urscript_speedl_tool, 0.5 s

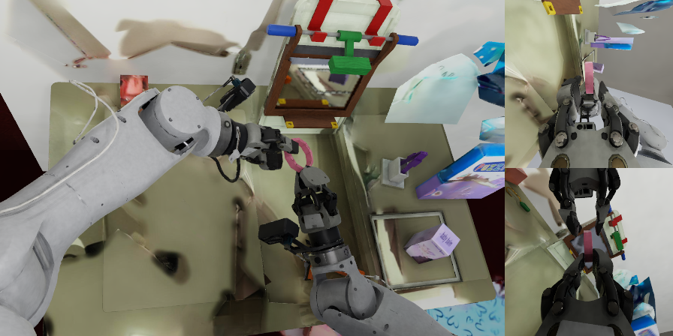R 278 712 300, -34 -18 92, 46 -89 -1, 14. L 237 693 329, 90 43 10, 42 -90 4, 28. Camera 866, 22 90 37, 97 -24 0

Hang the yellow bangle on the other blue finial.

speedl(in_tool([-0.031, 0.048, 0.016, 0.06, -0.18, 0.21]), a=5) # right
rq_move(255) # right
speedl(in_tool([0.011, -0.030, -0.120, 0.21, 0.10, 0.07]), a=5) # left
rq_move(191) # left
